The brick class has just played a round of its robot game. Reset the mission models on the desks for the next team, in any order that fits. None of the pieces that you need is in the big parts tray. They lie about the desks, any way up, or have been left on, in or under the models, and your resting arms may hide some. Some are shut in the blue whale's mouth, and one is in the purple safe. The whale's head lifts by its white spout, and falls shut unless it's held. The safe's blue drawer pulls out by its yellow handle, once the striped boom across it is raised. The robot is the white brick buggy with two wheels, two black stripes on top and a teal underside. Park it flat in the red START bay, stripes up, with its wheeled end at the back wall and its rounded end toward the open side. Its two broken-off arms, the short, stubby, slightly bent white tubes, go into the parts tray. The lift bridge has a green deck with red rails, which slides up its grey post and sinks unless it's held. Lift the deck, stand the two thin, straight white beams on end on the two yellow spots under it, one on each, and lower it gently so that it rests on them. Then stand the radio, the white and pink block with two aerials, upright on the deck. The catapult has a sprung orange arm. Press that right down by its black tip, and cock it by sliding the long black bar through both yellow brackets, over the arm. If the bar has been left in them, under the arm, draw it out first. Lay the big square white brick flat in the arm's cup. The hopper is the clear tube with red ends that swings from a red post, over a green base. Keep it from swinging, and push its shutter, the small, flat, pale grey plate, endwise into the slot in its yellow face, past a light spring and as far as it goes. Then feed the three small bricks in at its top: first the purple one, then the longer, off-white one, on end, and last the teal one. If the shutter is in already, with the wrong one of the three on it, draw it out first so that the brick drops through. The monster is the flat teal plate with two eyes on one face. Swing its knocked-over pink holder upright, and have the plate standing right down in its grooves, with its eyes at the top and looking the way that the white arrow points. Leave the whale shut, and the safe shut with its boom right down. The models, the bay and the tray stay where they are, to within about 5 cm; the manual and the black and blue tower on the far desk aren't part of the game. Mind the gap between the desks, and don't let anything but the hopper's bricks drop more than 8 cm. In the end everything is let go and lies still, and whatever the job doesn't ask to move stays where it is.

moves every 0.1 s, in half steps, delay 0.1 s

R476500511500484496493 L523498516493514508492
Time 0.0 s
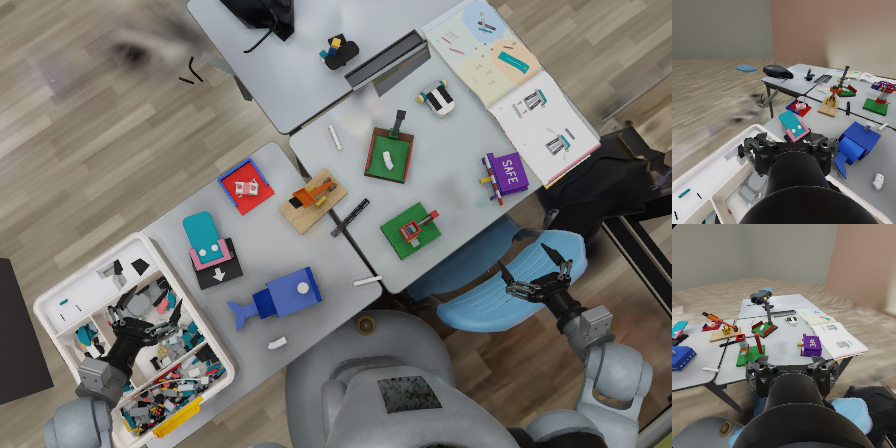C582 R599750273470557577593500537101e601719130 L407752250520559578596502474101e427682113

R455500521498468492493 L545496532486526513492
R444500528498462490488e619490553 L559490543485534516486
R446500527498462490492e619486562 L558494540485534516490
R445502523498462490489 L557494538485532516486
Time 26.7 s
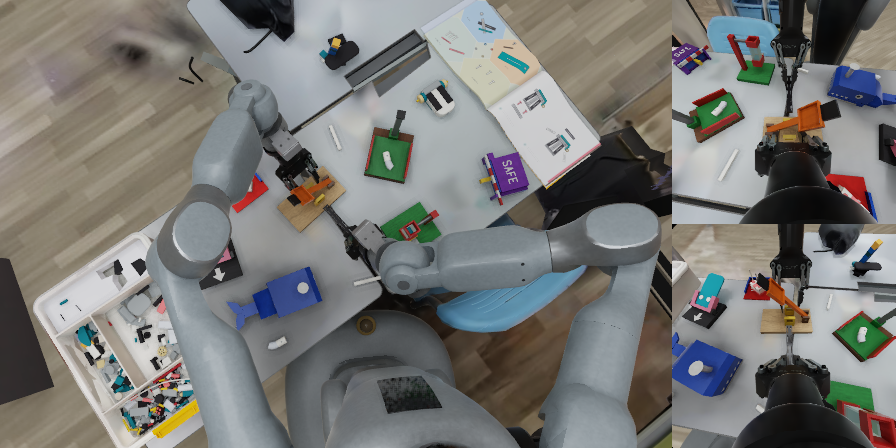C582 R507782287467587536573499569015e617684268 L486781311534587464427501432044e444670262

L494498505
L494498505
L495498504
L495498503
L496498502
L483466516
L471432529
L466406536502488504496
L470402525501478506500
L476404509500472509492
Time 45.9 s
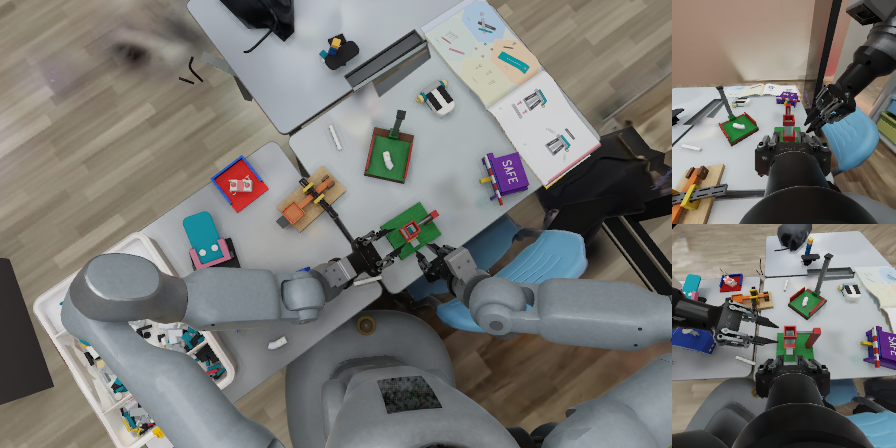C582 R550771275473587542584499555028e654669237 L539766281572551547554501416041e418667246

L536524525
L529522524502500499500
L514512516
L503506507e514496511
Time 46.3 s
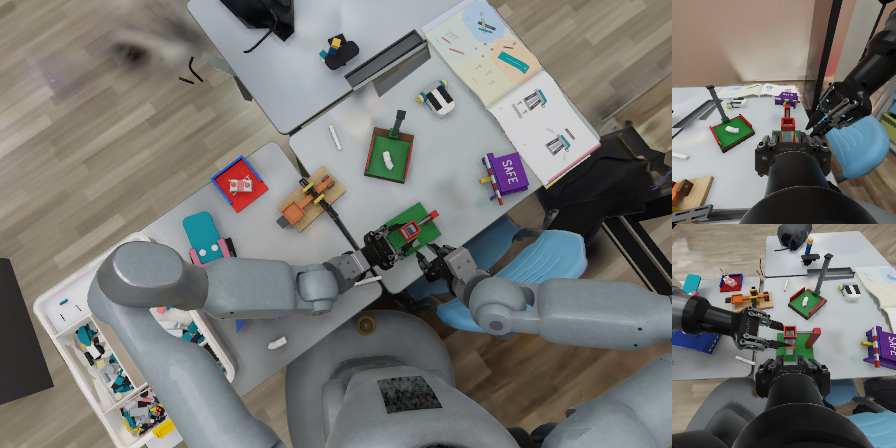C582 R550771275473587542584499555028e654670237 L546770285573550547554501416041e424671250

R497510503512502508500 L499502503500500500474e511488510
R496520506523502516500 L499502503500500500474
R498536492517500514500 L497500503500500500483
R497538499516500510500 L500500500500500500491
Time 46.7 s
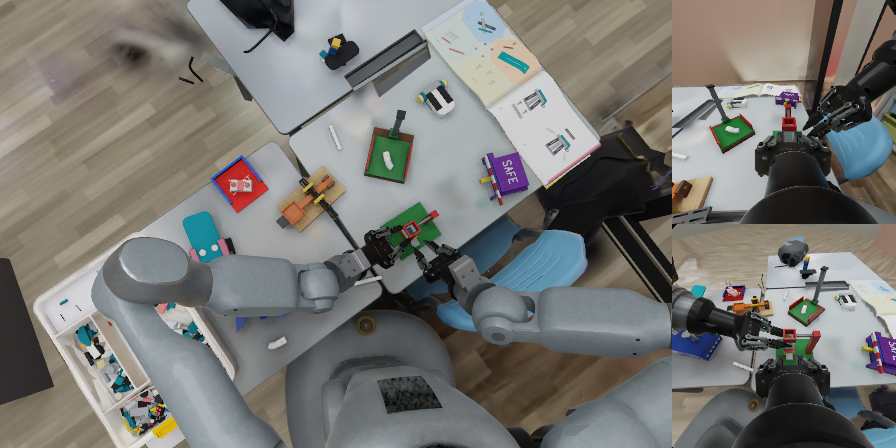C582 R549772277467578553584499554028e655672235 L546770286573550547554500416025e426670252

R494534505508500507500 L500500500500500500490e511488510
R494532505 L500500500500500500490e514486511
R494516507
R496504502
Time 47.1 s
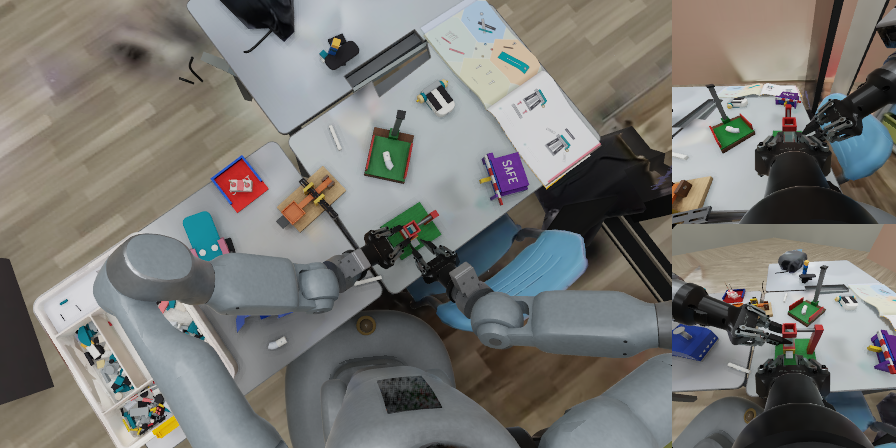C582 R549778279464574557584499554028e654675236 L546770286573550547554500416025e427669253

R497500499500500500472
R497500499500500500472
R497500499500502500483
R497500499500502500485
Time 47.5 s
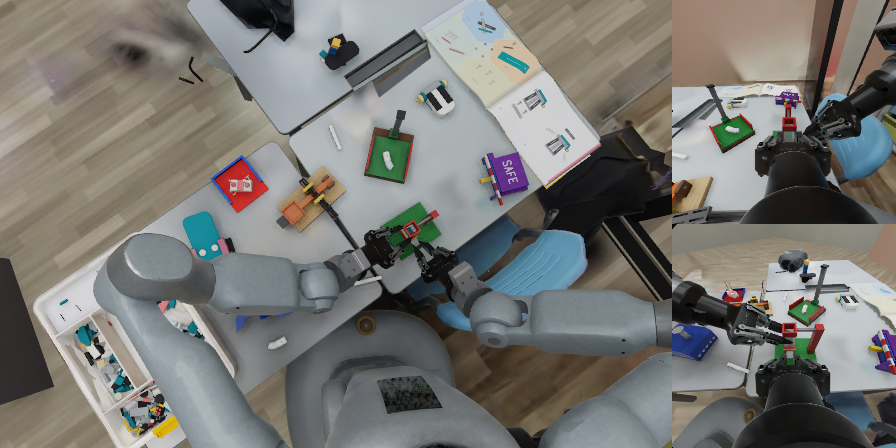C582 R548778279464574556584499554016e653676237 L546770286573550547554500416025e427669253

R497498499498500501485
R497498499498500501485
hold
hold
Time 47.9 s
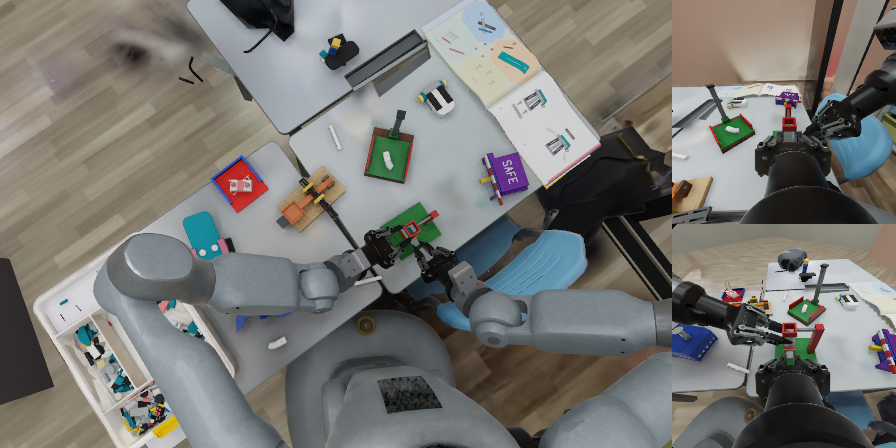C582 R548778279464575556584500554016e653676236 L546770286573550547554500416025e427669253

R501500493
R507500486
R509500481e511502477
R507500481e511504480
R506500484 Le510490508
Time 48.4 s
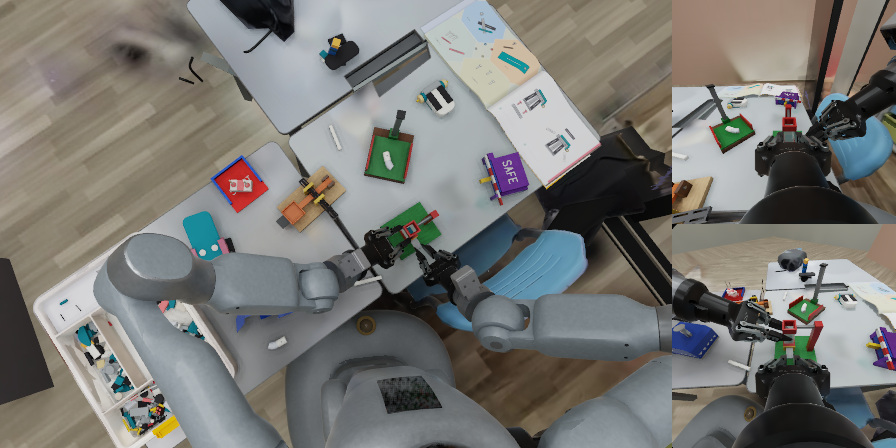C582 R550778277465575557584499554016e655676234 L546770286573550547554500416025e427669253

R503500492 Le511488510
R502500490
R504500489
R505500487
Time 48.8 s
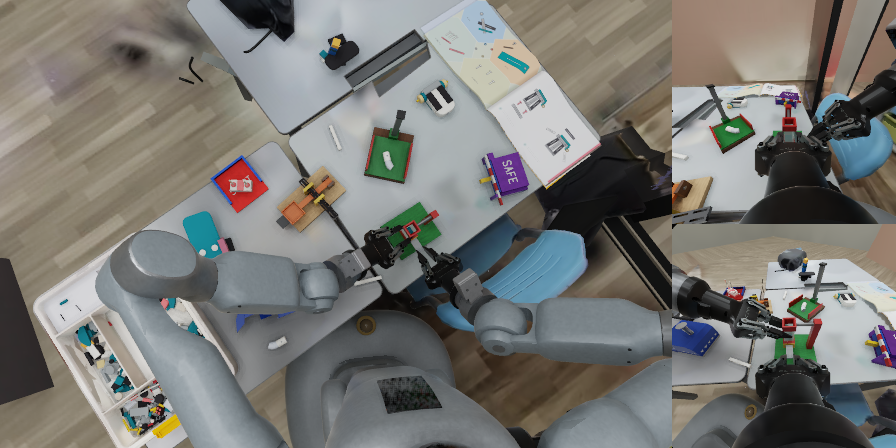C582 R551778275465575556584499554016e656676233 L546770286573550547554500416025e429667254

R503500488
R500500491
R499500494
hold
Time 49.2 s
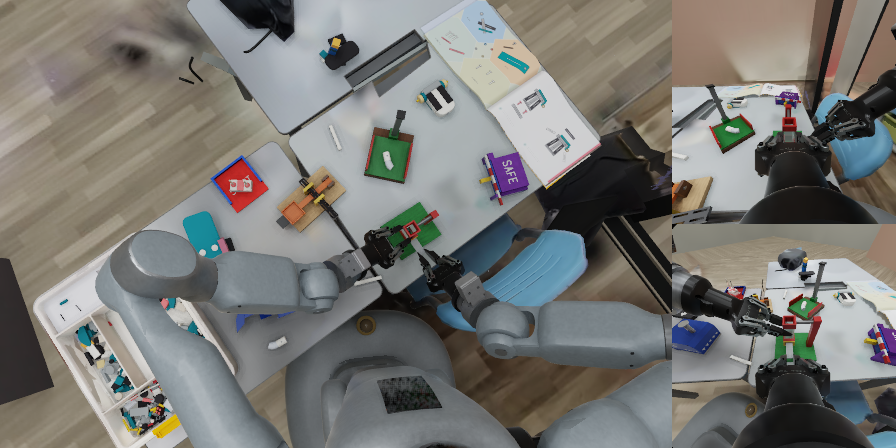C582 R552778274465575556584499554016e656675232 L546770286573550547554500416025e429667254

hold
hold
R494500505
R489500514
R491498513
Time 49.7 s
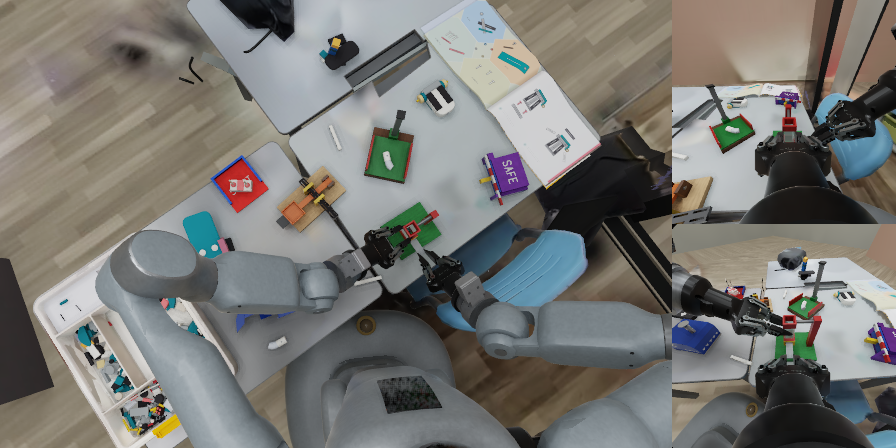C582 R551778274465575556585500553016e656676232 L546770286573550547554500416025e429667254

R491498515
R491500515
R490498516
R493498510
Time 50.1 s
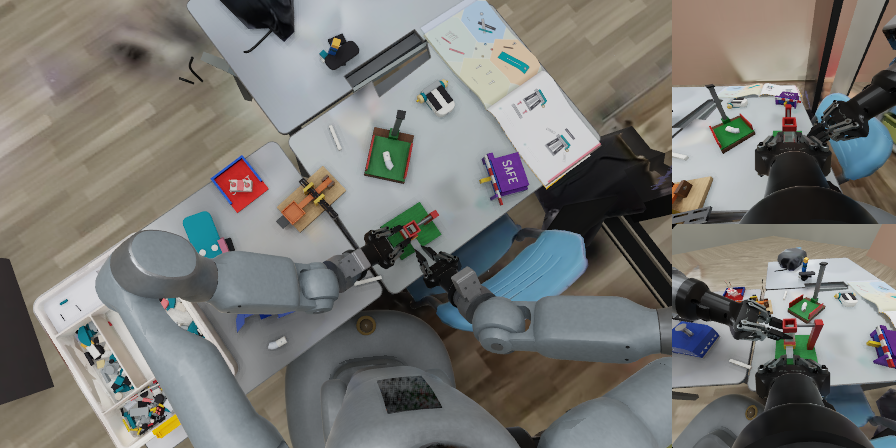C582 R550778276465575556585500553016e655676234 L546770286573550547554500416025e429667254

R496498506502500499514
R497500503502500499507
R497500503
hold
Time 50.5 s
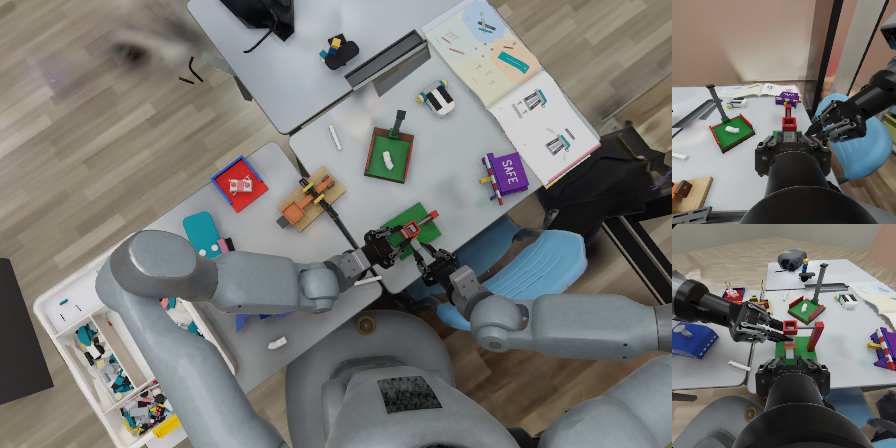C582 R549778277465575557584499554023e654677235 L546770286573550547554500416025e429667254

hold
hold
R499500503500500500478
R501500502500500500478
R500500500500500500485
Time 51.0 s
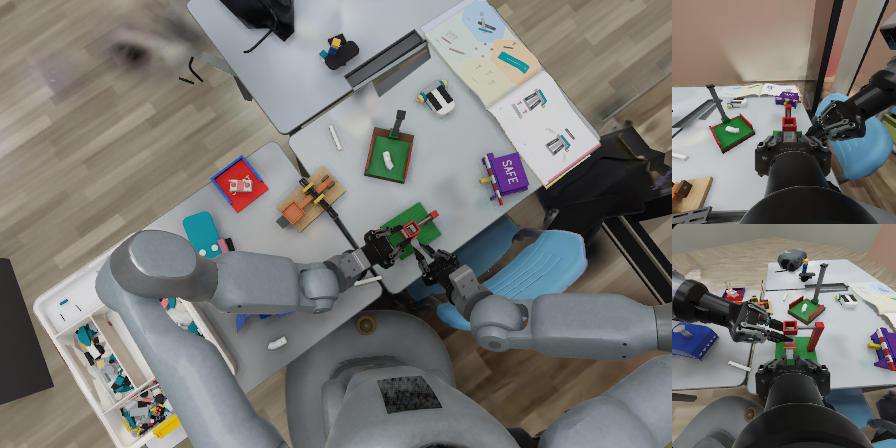C582 R549778277465574557584499553015e654677235 L546770286573550547554500416025e429667254

R500500500500500500485
R500500500500500500485
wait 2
R497500503
R495500509
R496500506
R496498506
R493498510
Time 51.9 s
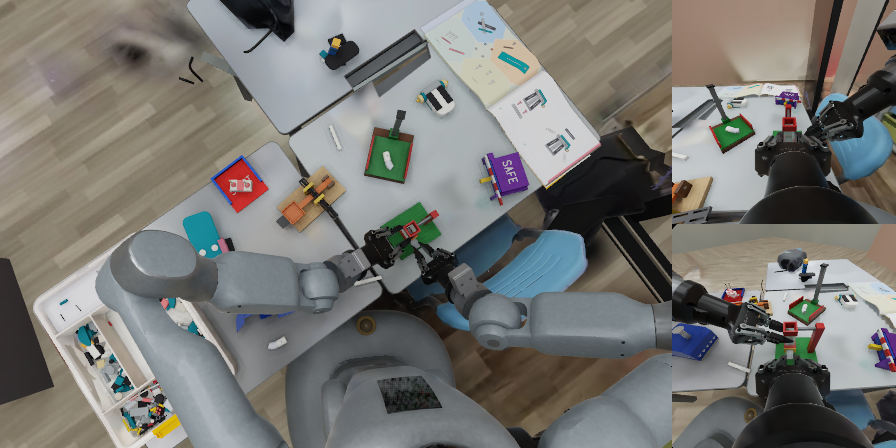C582 R548778278465575557585499553016e654677236 L546770286573550547554500416025e429667254

R495498509501498502515
R498498505501498502515
R501500502500500500512
hold
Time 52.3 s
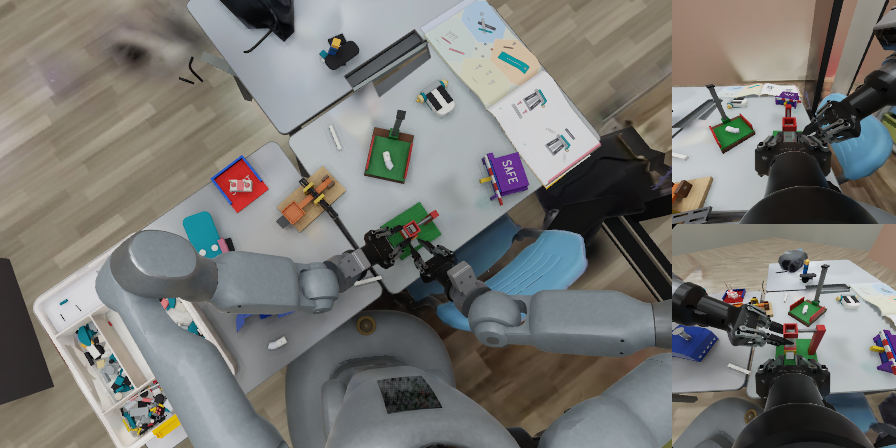C582 R548778279464574556584500554026e654677236 L546770286573550547554500416025e429667254

hold
hold
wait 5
R507472492 L500500500500500500514
R517444484 L500500500500500500510
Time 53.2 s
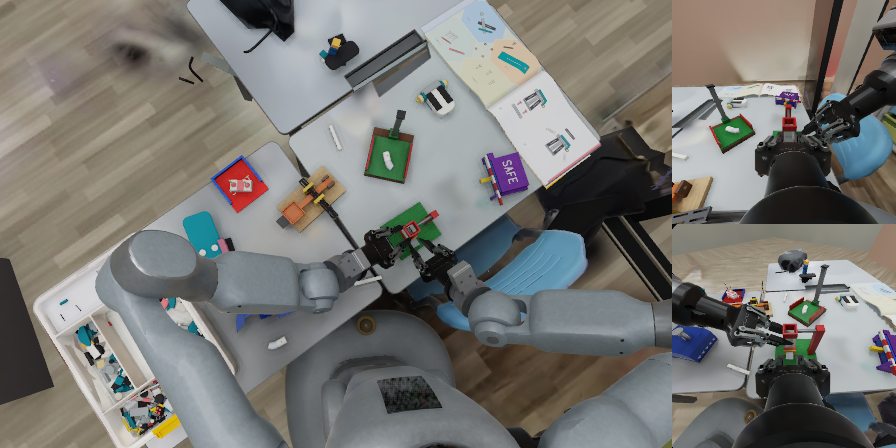C582 R548777279464574556584499554029e654676235 L546770286573550547554500416026e429667254

R515440484 L500500500500500500508
R531470501506504504500 L491484495500500500507
R554492517510510507500 L485468491500500500506
R572508518508512503500 L482460489
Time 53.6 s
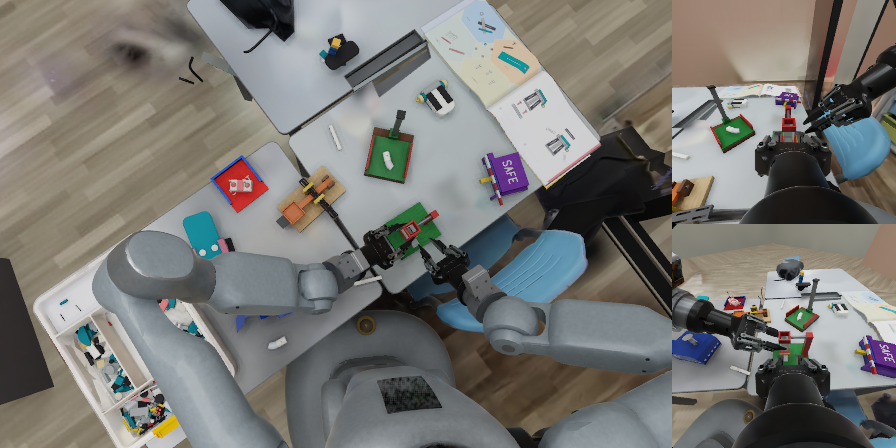C582 R554769279464572560585499552029e659671226 L545768285573550547554500416038e428666254

R546508510504506500500 L489476490
R544512510503506503500e512494459 L489472505495494503500
R556512521507508506500 L485460520492486506500
R575518525508512503500 L488442527494486505500
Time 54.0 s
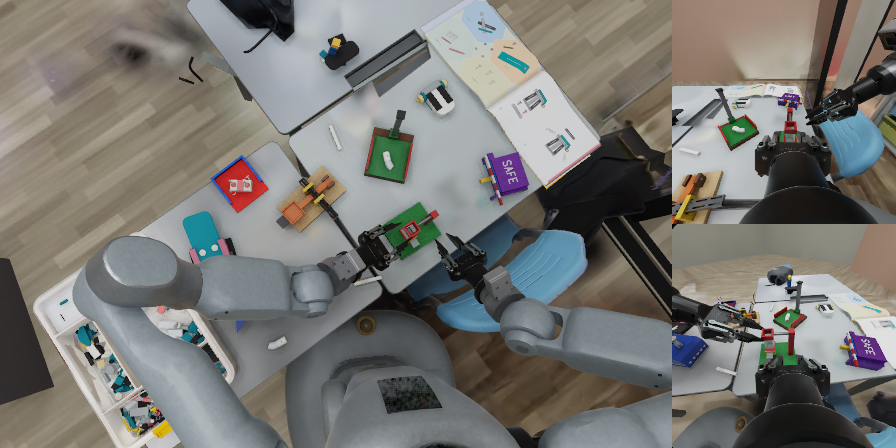C582 R564770282466568565588499547029e663668217 L541763285570553548557499418040e424660251

R547512516505508502500 L491460524497490503500
R548514513505508502500 L493474532495486504500
R558512520508508503500 L492484535490482507500
R574518523507510501500 L498474543492482506500
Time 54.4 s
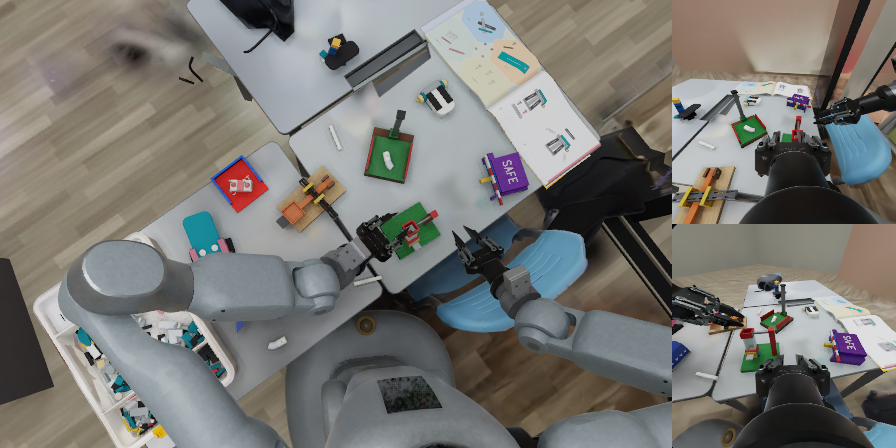C582 R575772287468563571591499541029e664666211 L539756291562559552565497424041e423654250

R548512513505506502500 L499484527495488504500
R548514513505506502496 L499490531495488504500
R559514519508508503500 L493498538490482507500
R574518523510512502500 L494492549490480507500
